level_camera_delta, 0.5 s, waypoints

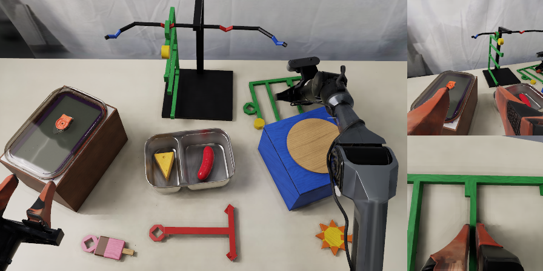R 275 835 618, -7 87 49, 99 -1 15, 8. L -273 529 214, 19 17 97, 98 2 -20, 56. Camera 849, 0 86 50, 100 0 0

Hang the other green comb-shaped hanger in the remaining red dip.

R502468501502501500492 L531494524502511491489
